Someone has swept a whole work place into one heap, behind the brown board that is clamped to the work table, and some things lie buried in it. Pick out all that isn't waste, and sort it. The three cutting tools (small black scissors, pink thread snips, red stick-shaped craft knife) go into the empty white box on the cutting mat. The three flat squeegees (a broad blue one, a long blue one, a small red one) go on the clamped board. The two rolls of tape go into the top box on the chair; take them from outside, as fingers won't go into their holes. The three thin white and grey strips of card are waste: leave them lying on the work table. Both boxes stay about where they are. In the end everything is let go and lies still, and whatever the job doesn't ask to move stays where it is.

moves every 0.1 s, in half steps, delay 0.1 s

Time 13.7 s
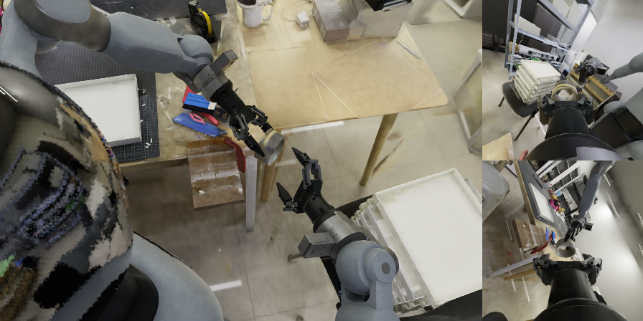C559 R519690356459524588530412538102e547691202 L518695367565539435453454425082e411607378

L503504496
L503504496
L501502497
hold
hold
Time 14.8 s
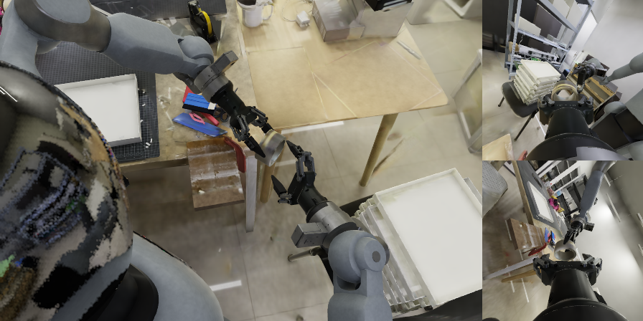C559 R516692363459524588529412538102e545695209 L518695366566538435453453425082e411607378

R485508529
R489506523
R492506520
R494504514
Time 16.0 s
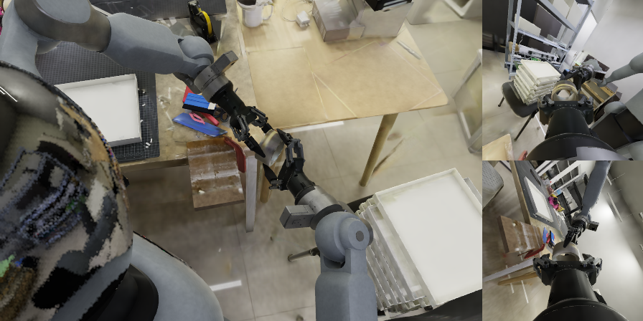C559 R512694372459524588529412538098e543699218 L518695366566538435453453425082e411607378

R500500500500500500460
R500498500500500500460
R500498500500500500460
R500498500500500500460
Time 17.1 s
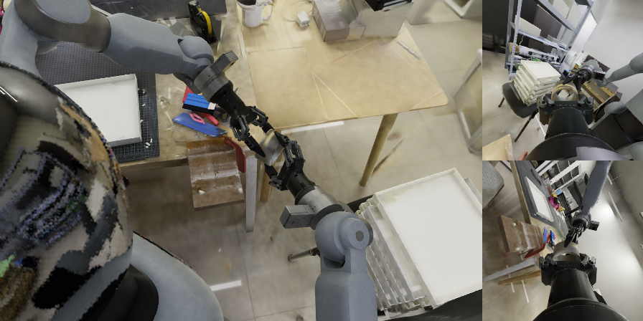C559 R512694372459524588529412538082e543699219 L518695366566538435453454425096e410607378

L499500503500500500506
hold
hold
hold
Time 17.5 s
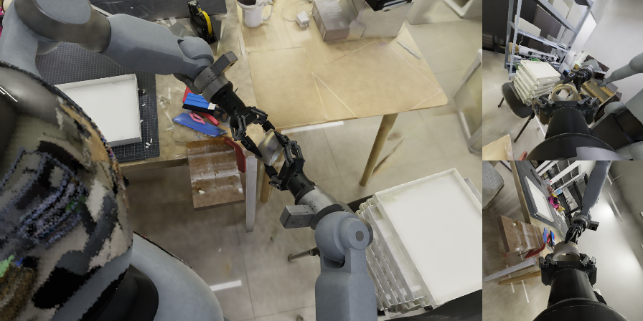C559 R512694372459524588529412538082e543699218 L518695366566538435453454425101e410607378

R521500488 L489496510501498502500
R541502475499500498490 L477492522
R563510469493502490490 L471494527502494508460
R566514466490502485490 L470502530503490512460
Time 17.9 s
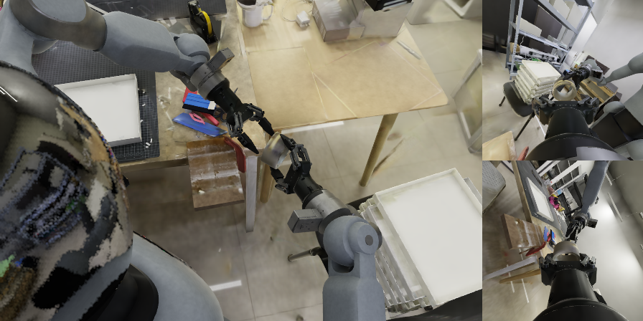C559 R517695368459526587528412539082e546697215 L515694369566539436455453424096e408606378

R560510469493502486490 L475502526505490511460
R561512470489502483490 L477510520504490513469
R565516469486502480490 L478512519503488516480
R565510473488502479490 L477514518505486515490
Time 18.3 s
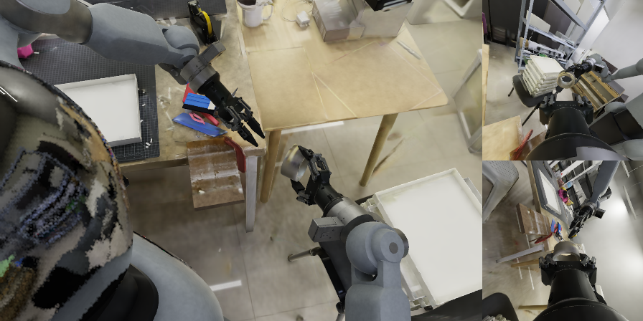C559 R529698362463537585518413546082e552691211 L510695374567547442465451420047e404602377

R563512474486502480490 L477514518505486515500
R567512472485502478490 L477514516504486518500
R565510473488502479490 L479512517505486515500
R565512473488502479490 L477512518504486513500
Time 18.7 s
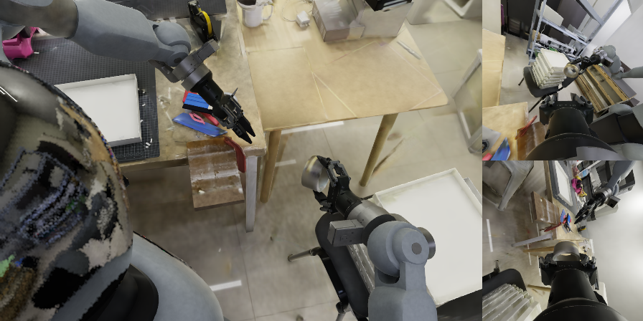C559 R541701356469551581506417555082e560685208 L505698378566556451479450416041e399597375

R568514471485502478490 L476514518503486516500
R567512474487502477490 L478512519503486516500
R569512473487502477490 L480510519505486515500
R569516469485502478490 L476514518504486518500
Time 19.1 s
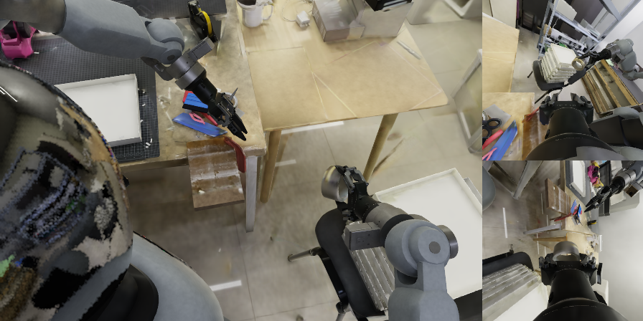C559 R553704350478562575494422563082e565679207 L501701382564565459494451413041e396592373

R569512473488502479490 L477512518503486516500
R569514473488502479490 L478514519505486515500e485488492
R572514470485502478490 L476514518506486517500
R566514470485502478490 L479510517505488515500
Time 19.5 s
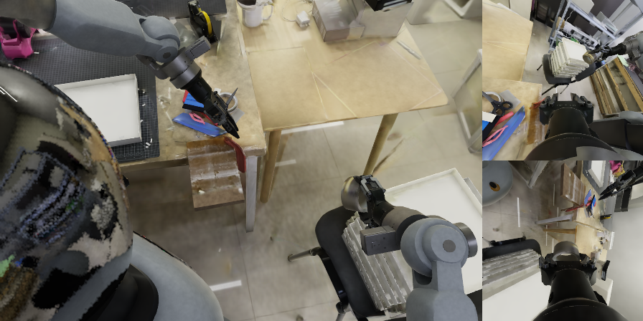C559 R568708343490573567482432571082e570673205 L495704387558575469511455412041e394589371

R567514472485502478490 L480510519505488515500
R567516470485502478490 L476516518503486516500
R567514472486502480490 L479512517503486516500
R566516470486502480490 L477512518506486517500e526466490
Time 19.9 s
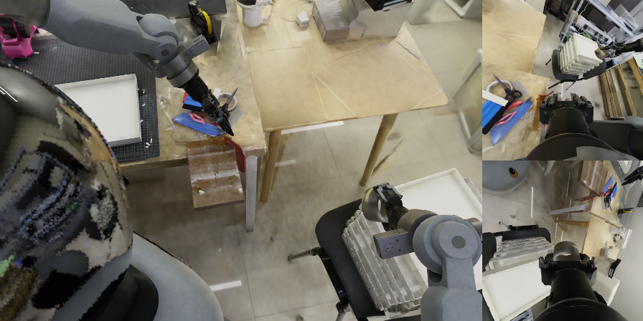C559 R579711338500580560473442577082e573669205 L491706390553581475523458412041e394586370

R571516468485502478490 L478512519506486517500e534460488
R565516469486502480490 L474514519505488515500
R566514470486504480490 L474516519504488518500
R568516467485504478490 L474514519504486518500e541468489
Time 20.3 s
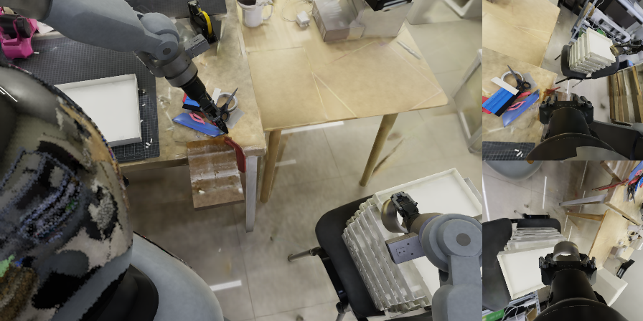C559 R592714331514585551466456583082e576665205 L486709394544588483538465414041e399579368

R566514470485502478490 L478510519505488515500e547464486
R565516469485502478490 L471514523506488517500
R569516469485502478490e513480498 L471514523505486520500
R565518469486502480490e513478498 L476512518506486517500e549474487
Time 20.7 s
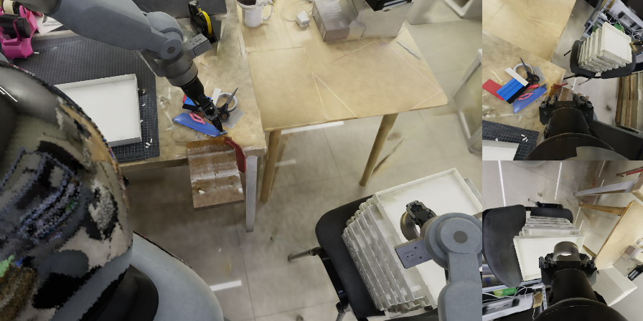C559 R605718325528587542460471587082e577663205 L481712398535593490550472418041e407574366

R564524471485502478490 L477512520506486517500e560472482
R564532471484502477490 L468514522505486520500
R555534476487502482490 L473512522506488517500
R546544480488502484490 L474512524506488517500e557486485
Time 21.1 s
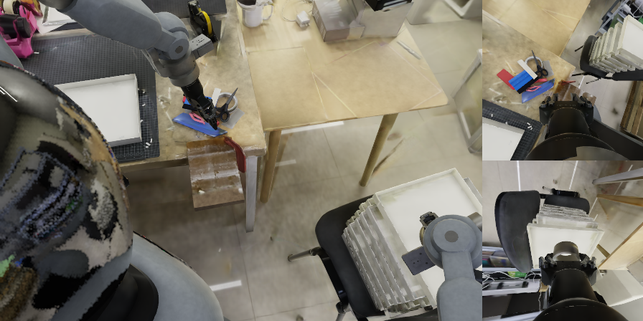C559 R616722320540585534457484589082e578662206 L477714401526596495560480422041e416571363

R547552482487502482490 L473516522504486518500e565488484
R537552484489502486490 L474514524506488517500
R527558487493502490490 L468516525507486519500
R520566490495502494490 L466516526506482522500
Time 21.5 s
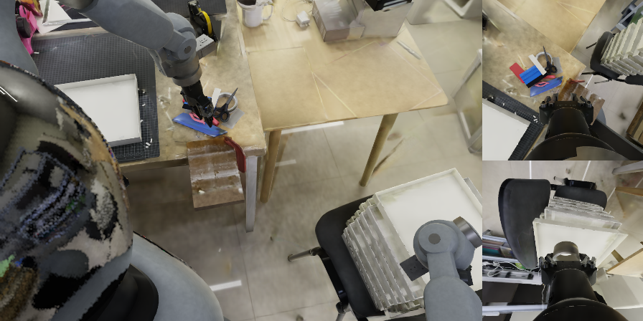C559 R624732317549582528456496590082e577665208 L472716405515599500569490428041e425570361

R510550488495502498490 L477512518503490514500
R505530493 L485508516503494510500
R510522497 L481508516503490512500
R505518496499502498520 L486506511504494509500e498508505
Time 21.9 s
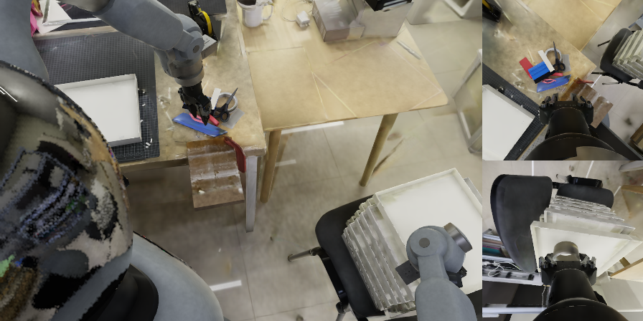C559 R626741317551582526456498590082e576668209 L468719409504600503576499435041e430571361

R504508494499502498520 L492502506e486506507
R506500495499502498518
R505502496500502500506
R505502496
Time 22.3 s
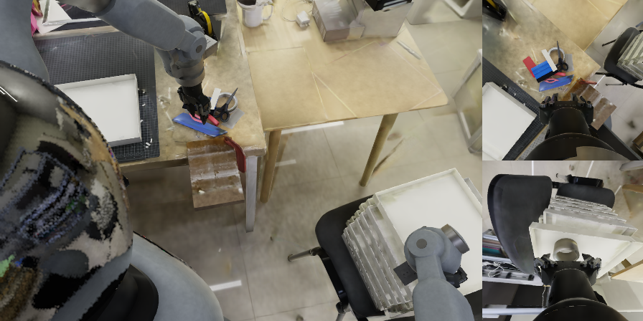C559 R626741317551582526457499590100e575668209 L467719410503600504576501436041e430571362

R505502496
R503504496
R497478495
R493450495
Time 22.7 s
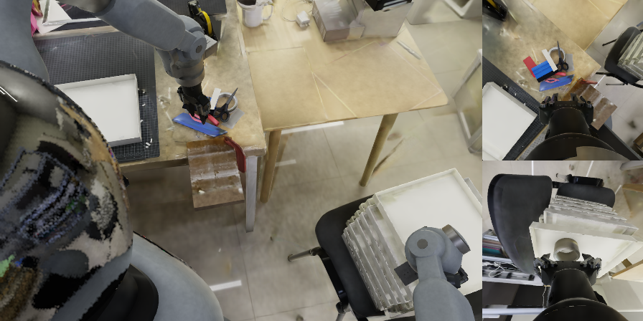C559 R626741316551582525458499591100e576667209 L467719410502600505576502435041e430571362

R492430497
R493432499 Le484506508
R493442499 Le482506509
R494454501
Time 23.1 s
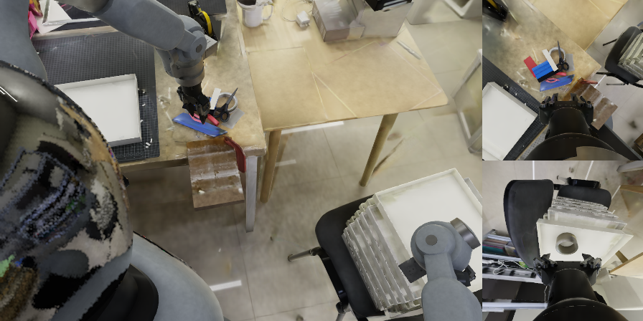C559 R624730315551582525458499591100e577664207 L467719410502600505576502435041e428572362

R496468502
R498474501e512478497
R497476499e512476497
R499476498
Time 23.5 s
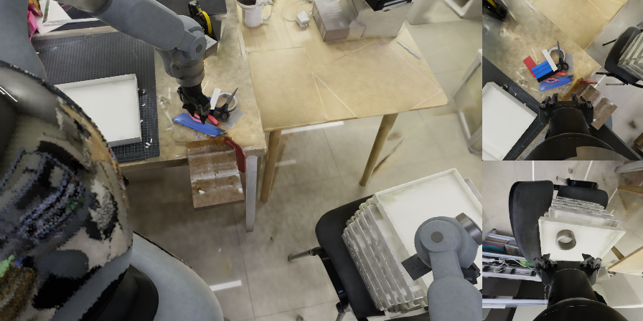C559 R623723315551582525458498591100e579661207 L467719410502600505576502435041e428572362

R497482499
R497486499
R498486501
R498484501 Le489504505
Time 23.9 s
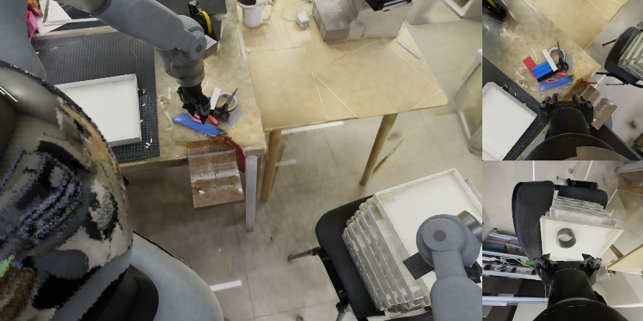C559 R622720314551582525458499591100e580659206 L467719410502600505576502435041e427572363

R500484500e511478499 Le489504505
R500486500e511476499
R500494500
hold
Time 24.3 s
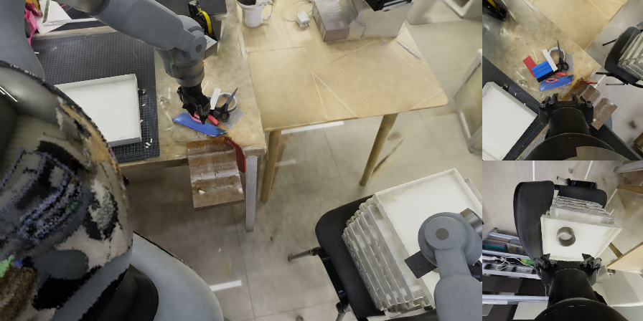C559 R622718314551582525458499591100e581656206 L467719410502600505576502435041e426573363

hold
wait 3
L518508514503498496500e490514512
L554520547508494485500e467546534
L584524590516484474500e443578552
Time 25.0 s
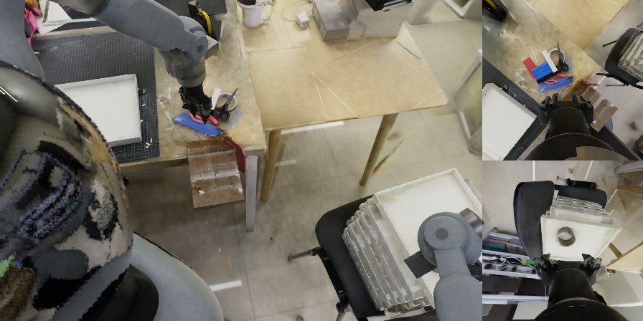C559 R622718314551582525458499591100e581656206 L470720412504600506577501436041e424576365

L576516625522472472500e428596553
L547504628521468474500e431590540
L514498598514474482500e451560524
L504496545505488493500e482524509
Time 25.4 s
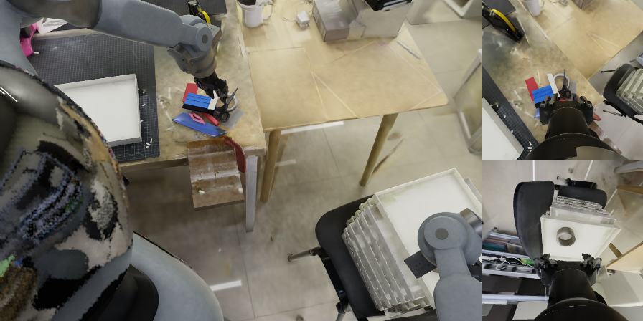C559 R622718314551582525458499591100e581656206 L481724434518596522587495451041e412591374

L503496512
L503498501
hold
hold
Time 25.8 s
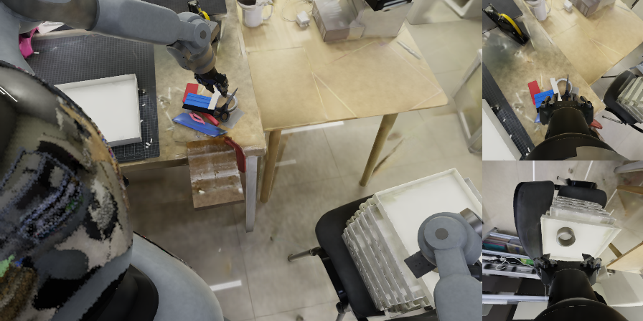C559 R622718314551582525458499591100e581656206 L481723438519595524588494453041e411595375

L507512497495500504493
L514524491491500509493
L517538494489500510495
L515544499491498509500
L511544504495498504500e520548510
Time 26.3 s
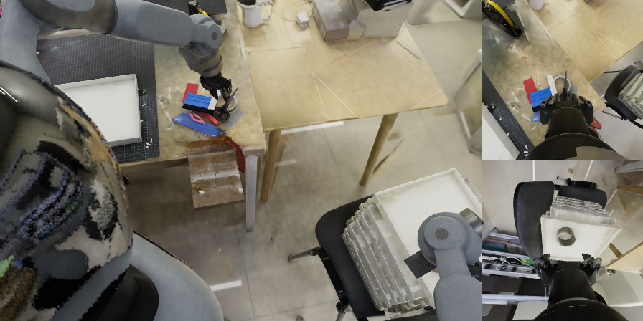C559 R622718314551582525458499591100e581656206 L483730435513598517588496454034e417599376

L509538509e504546509
L503528510
L502518508
L506506504500500500467
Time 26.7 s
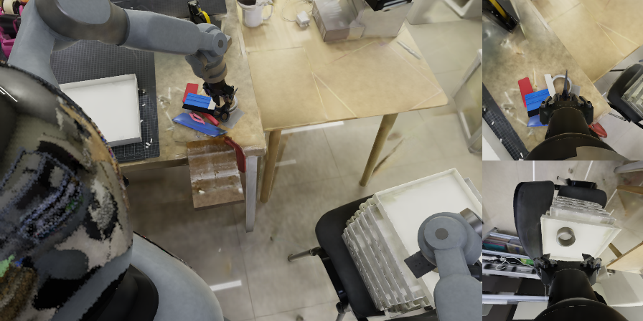C559 R622718314551582525458499591100e581656206 L484737437512598516589497454034e420606378

L506502499499500498467
L505498497499500498479
L504500498499500498482
L504500498499500498482
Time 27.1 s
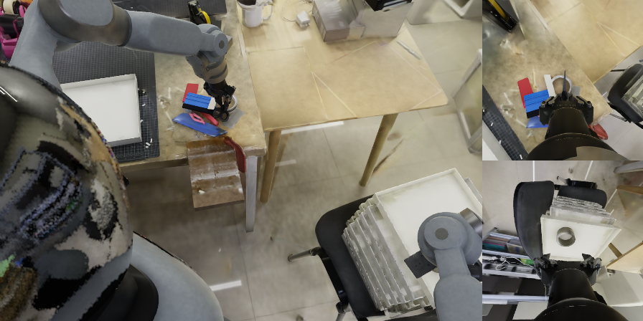C559 R622718314551582525458499591100e581656206 L484737437512598516589497454020e420606378

L504498498499500498482
L504486500
L507474501
L511452504505500497490e475480499
L509438505508500498490e465474497
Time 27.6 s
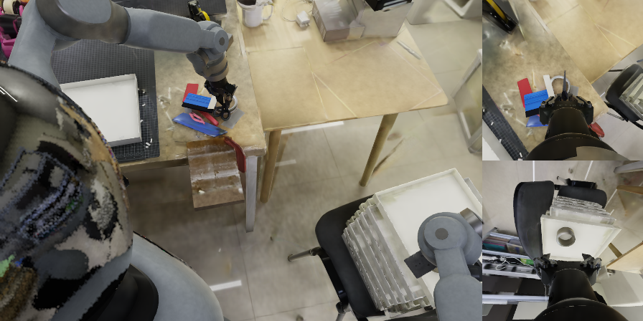C559 R622718314551582525458499591100e581656206 L485734437512598516589496454020e419605377

L509442500505500497490
L509450500505500497490
L500474500
L499490498
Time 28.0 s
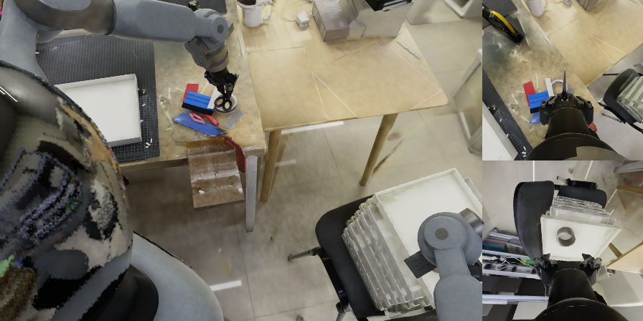C559 R622718314551582525458499591100e581656206 L487724437514597520589497454020e414600377

hold
L497498504
L497498504
L497498504
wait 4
L474500497498508501490
L448502494496514502490
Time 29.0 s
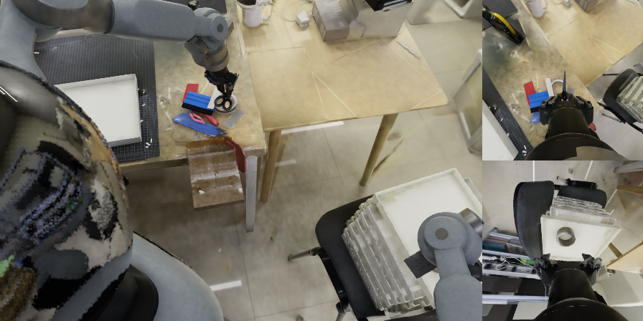C559 R622718314551582525458499591100e581656206 L486723437514597520588497453020e413599376

L434506488495516503490
L435506480495518503490
L433504481494518501490e480464487
L461504488494510501490e510462488
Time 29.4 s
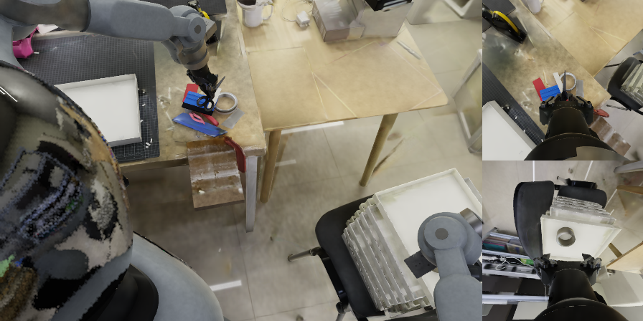C559 R622718314551582525458499591100e581656206 L471724435516598515581496442020e403596375

L456502492497510504490
L446502486496516502490
L426506485493516503490e483476488
L458506487495510503490e514472491
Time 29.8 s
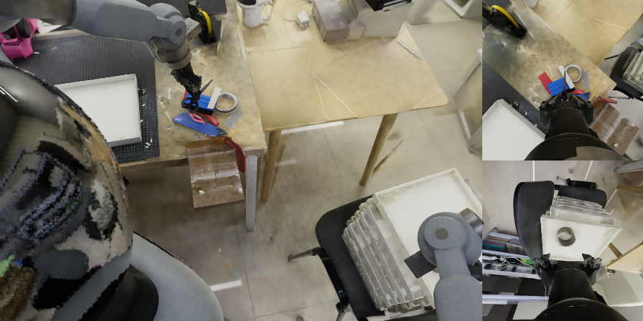C559 R622718314551582525458499591100e581656206 L461724434515598512577496436020e401592374

L456502492497512504490
L444502485495516503490
L426506485495516503490e493478490
L458504487496510502490e522474491
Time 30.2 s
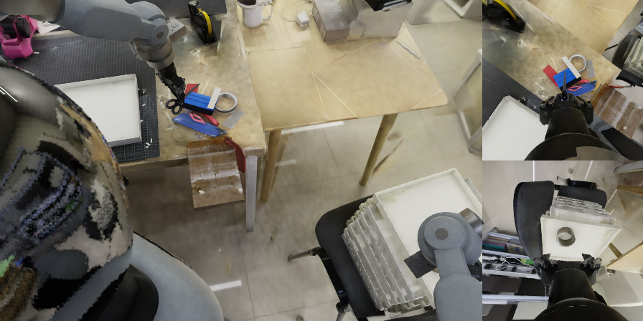C559 R622718314551582525458499591100e581656206 L449725432514599507569495428020e399588372

L455502489495512504490
L444502485495516503490
L425504487495516503490e505484493
L457502490496510502490e531482496
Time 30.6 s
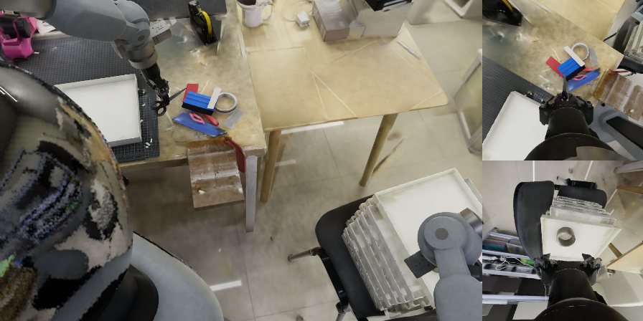C559 R622718314551582525458499591100e581656206 L439725430513599504562495422020e400585371

L454502491495512504490
L444502485495516503490
L423504488495516504490
L457502490496510502490e515494499
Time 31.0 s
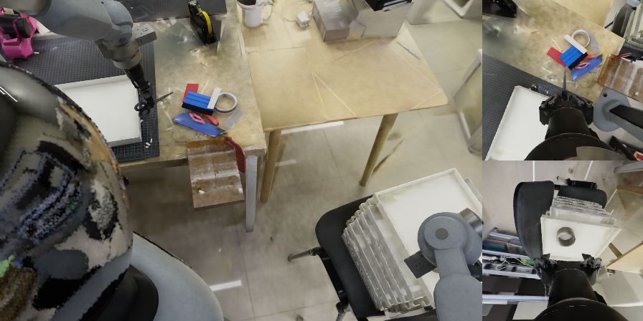C559 R622718314551582525458499591100e581656206 L427726428510599500554495416020e401583370

L458502491495510503490e521496501
L440502487493516503490
L420508486494516505490
L453506490496510502490
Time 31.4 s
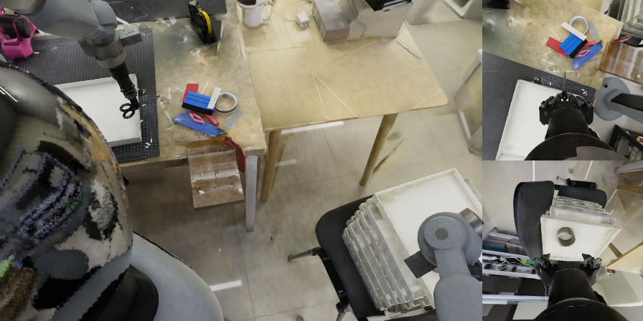C559 R622718314551582525458499591100e581656206 L416726427508600496546493411020e401582370

L458502491496510502490
L441502489495516503490
L425504487495516503490
L455502491496510502490
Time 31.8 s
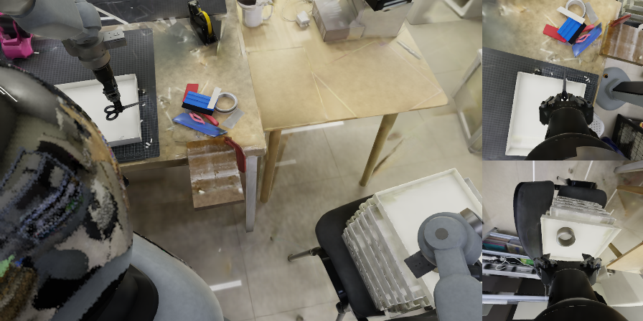C559 R622718314551582525458499591100e581656206 L403727425506600493535491407020e398584370

L458514491495510504490
L448524490493518503490
L439528485493516503490
L453538490495512504490
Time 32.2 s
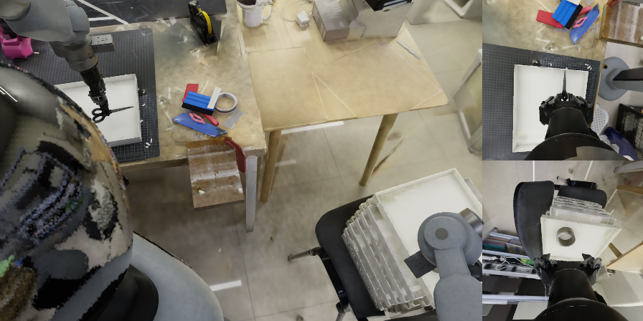C559 R622718314551582525458499591100e581656206 L393731423503599489526489404020e396588371

L468550493495510503490
L481544494496506502490
L491528495
L503512501500502500514
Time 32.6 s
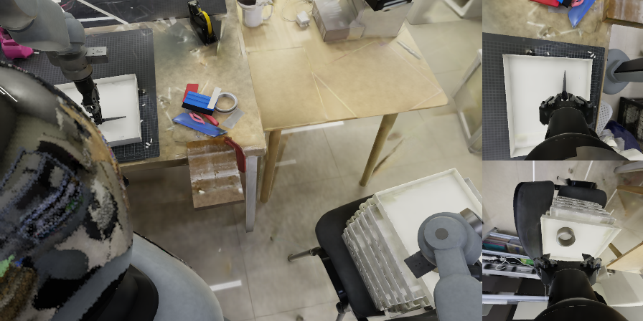C559 R622718314551582525458499591100e581656206 L389738422502599488522488403020e396594373

L501506497500500500514
L499502498500500500512
hold
hold
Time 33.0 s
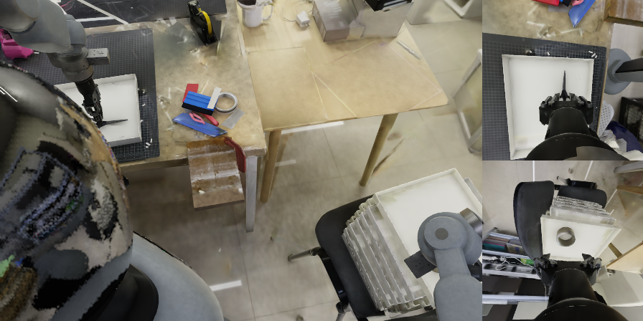C559 R622718314551582525458499591100e581656206 L389739422502599488522488403032e396594373

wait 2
L506480499
L512460501500504500500
L537444511503510501540
L556440515503514501540
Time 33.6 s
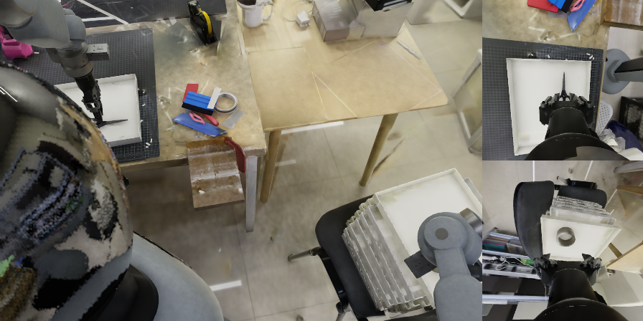C559 R622718314551582525458499591100e581656206 L391734423501599489520488403038e397590372

L576440519504518500540
L581444521506520499539
L588446522506520499528
L587446524506520499515
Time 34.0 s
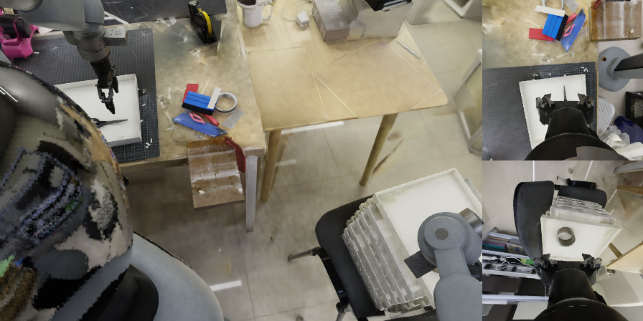C559 R622718314551582525458499591100e581656206 L406722428500600493507493401093e405582370

L589446523504520500500
L586446523504520500500
L586444527506520499500
L585444528506520499500
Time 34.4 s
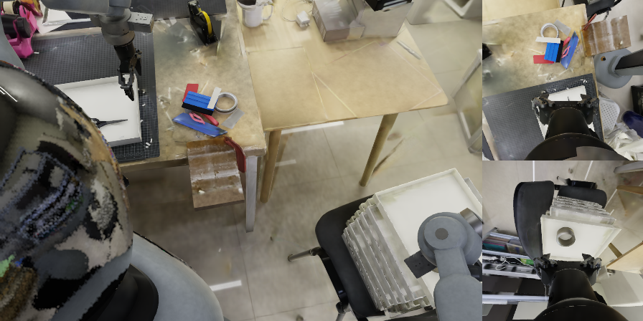C559 R622718314551582525458499591100e581656206 L426710433500600497491497400102e414576367

L569454522506516499500
L553464519504512500500
L526482507503508501500
L511494504
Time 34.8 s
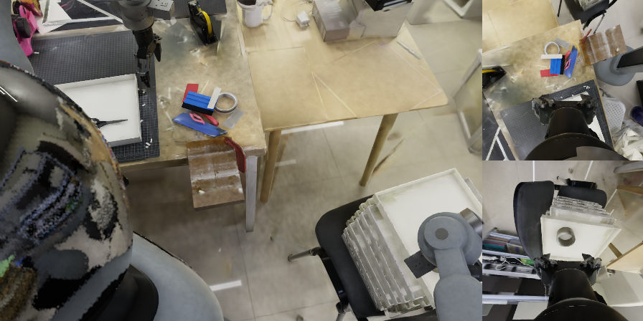C559 R622718314551582525458499591100e581656206 L437703436500600500483500401102e419574365

hold
hold
hold
L512504507e507508505
L546518522502504504500e523532515
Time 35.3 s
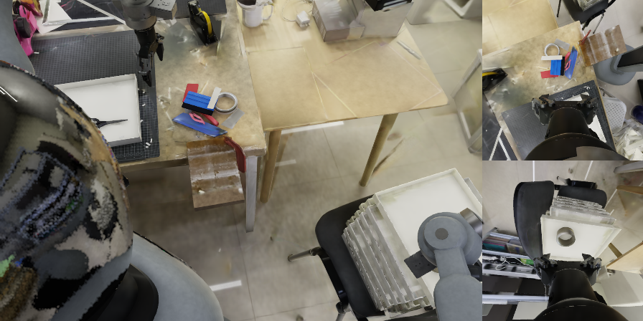C559 R622718314551582525458499591100e581656206 L438703437500600500482500402102e421575366

L592540533503508505500e543564530
L628558536502508504500e556590537
L644570530e558610536
L642576518500500496500e554618529
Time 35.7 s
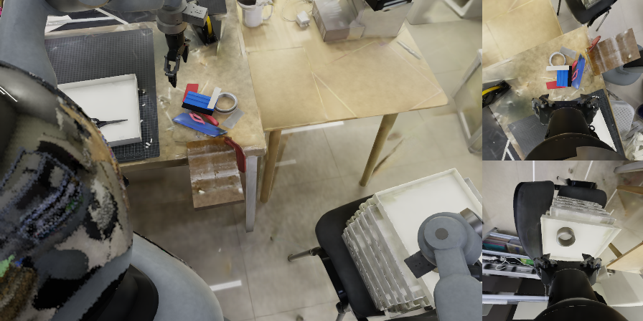C559 R622718314551582525458499591100e581656206 L457712443496600502478501402102e429588371

L622574505499494494500e545610520
L588562497497490495500e534594510
L554538496496492495500e521562506
L520514499e507526501
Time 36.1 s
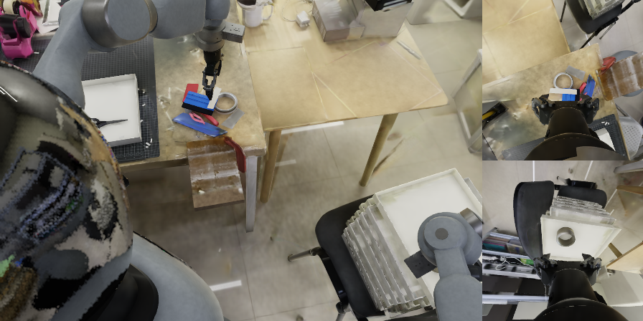C559 R622718314551582525458499591100e581656206 L479727443499600500482500402102e437608375

L505500502
hold
hold
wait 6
L510518497
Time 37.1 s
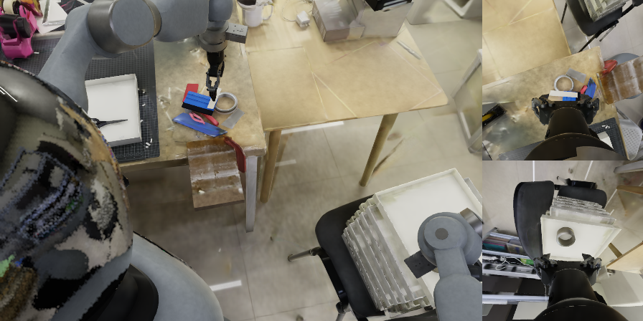C559 R622718314551582525458499591100e581656206 L480727443499600500483500402102e438611375

L521534497
L522550494
L520554499
L512548501
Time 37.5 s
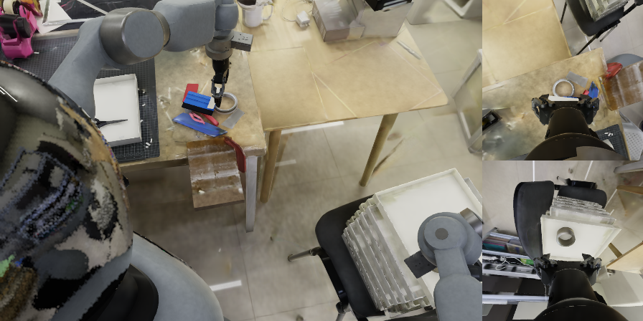C559 R622718314551582525458499591100e581656206 L484735442499600500483500402102e441617374

L505540502
L501526506
L500518504
L501508502502500499460
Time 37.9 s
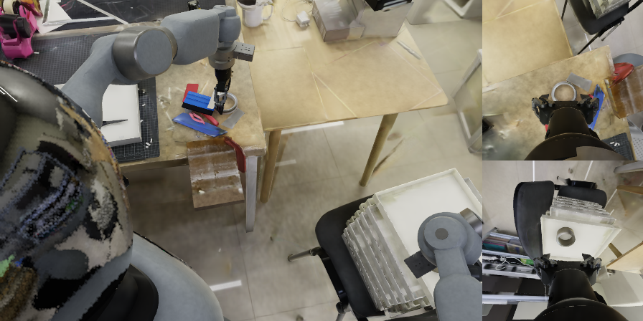C559 R622718314551582525458499591100e581656206 L485742442499600500483500402102e444625373

L501502502502500499460
L499500503500500500460
L498498505501500502460
L497500504503500501460
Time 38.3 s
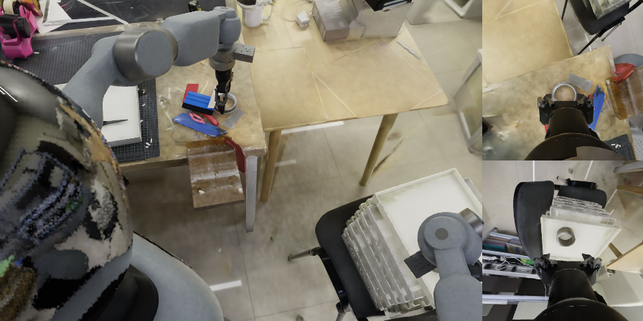C559 R622718314551582525458499591100e581656206 L485743442499600500483500401081e444626373

L496500502502502499460
L508494503
L524488504
L542480495
